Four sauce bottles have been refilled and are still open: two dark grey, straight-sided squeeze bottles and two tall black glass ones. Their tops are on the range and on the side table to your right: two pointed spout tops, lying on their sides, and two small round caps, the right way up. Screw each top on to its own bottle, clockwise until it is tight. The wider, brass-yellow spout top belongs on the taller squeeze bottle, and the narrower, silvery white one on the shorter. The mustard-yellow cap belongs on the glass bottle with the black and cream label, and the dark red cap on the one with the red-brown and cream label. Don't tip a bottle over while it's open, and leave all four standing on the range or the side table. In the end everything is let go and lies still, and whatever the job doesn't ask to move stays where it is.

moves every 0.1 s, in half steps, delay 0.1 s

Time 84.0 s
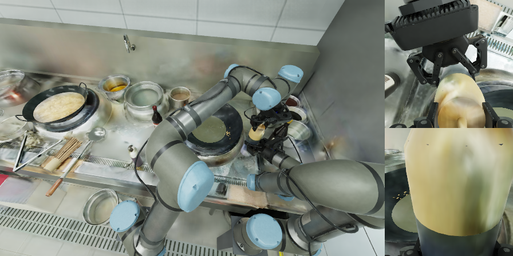C551 R578685381457534583589500546064 L581656375499600500403499477053

L502492500
R500504500 L502494500
R500504500 L502494502
R500506498 L500496500
R500506498
R500506498
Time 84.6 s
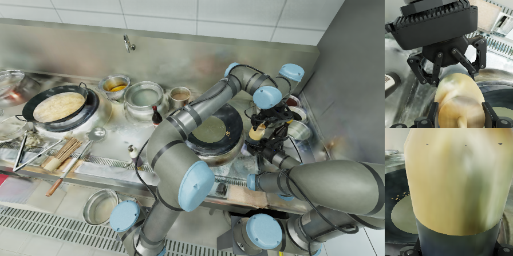C551 R578684381457534584589500546064 L581655375499600500403499477052

R500506498
R500506498
R500504498
R500506498
R500506498
R500506500
R500506500
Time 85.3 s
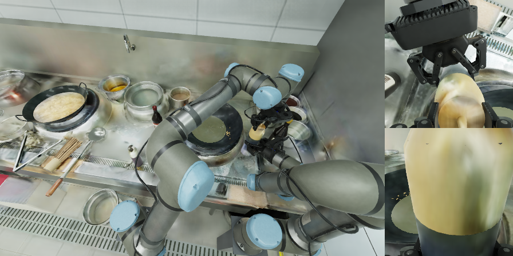C551 R578684381457534584589500546064 L581655375500600500403500477052

R500506498 L500498500500500500528
R500506498498498500490 L500498500500500500528
R500506498 L500476500500500500528
L500456500500500500521
L500422502498500500508
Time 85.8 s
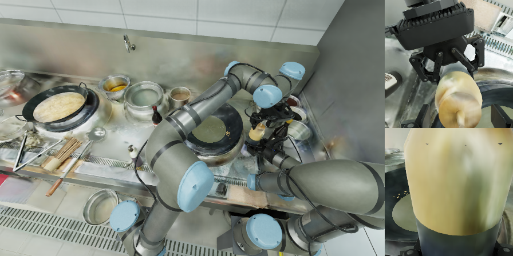C551 R578685380456534583588500547064 L581651375500600501403501477076

L500406502
L469414483
L436440463
R524512493500502500490 L401470445
R551524488500504500490 L393482439
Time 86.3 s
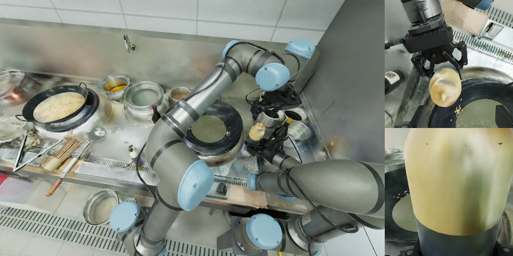C551 R578685380456534583588500547064 L573632371501600500403501477080

R593542478500510500490 L399496443
R611548473500512500490 L414496450
R627556466500514500490 L438500465
R627556466500512500490 L451504472
R629558466500512500490 L477506487
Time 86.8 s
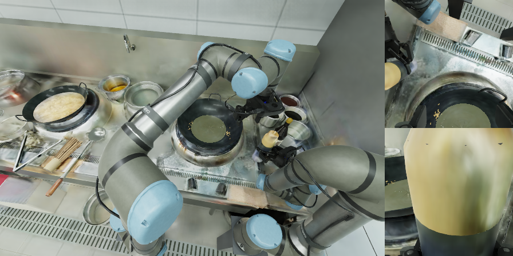C551 R600695375463534586592500540064 L554629360501600500403501477080

R629558466500512500490 L490506496
R613558471500512500490 L502506502
R595558475500510500490 L502508502
R555554485 L502508502
R530548491 L502508502
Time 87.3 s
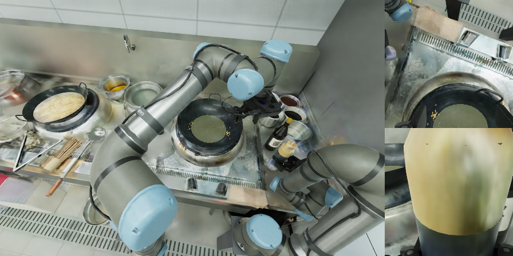C551 R626708368470534589595500532064 L551629358501600500403501477080

R506528496500500500524 L500506500
R504512498500500500524
R502498500500500500524
R502500500500500500519
R509492476500502500505
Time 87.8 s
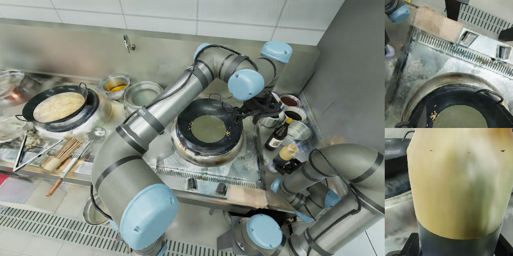C551 R628713368471534589595500531085 L552630358500600500403500477080

R516484453
R523474427
R524468419
R523472427
R517478445
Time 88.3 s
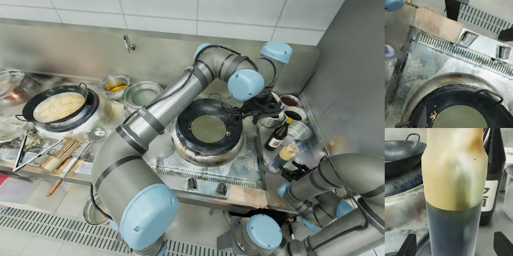C551 R632708355471534590595500531087 L551630358500600500403500477080

R509490474
R501496488
hold
hold
hold
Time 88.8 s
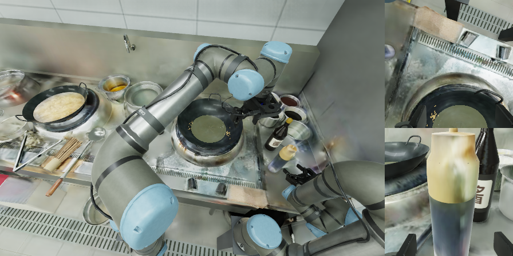C551 R634706350472534590595499531087 L551630358500600500403500477080

hold
hold
hold
hold
hold
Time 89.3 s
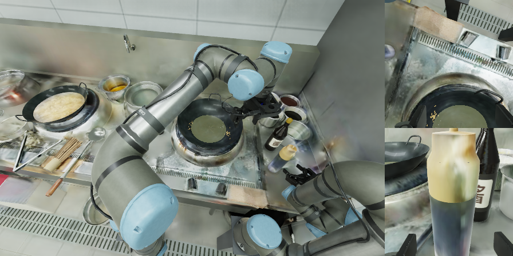C551 R634706350471534590595500531087 L551630358500600500403500477080

hold
hold
hold
hold
hold
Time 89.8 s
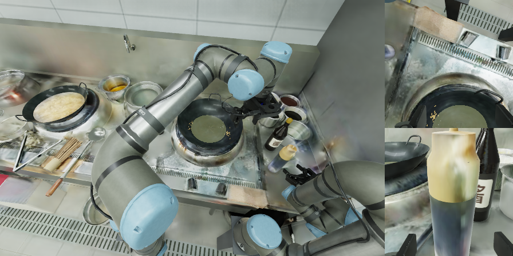C551 R634706350471534590595500531087 L551630358500600500403500477080

hold
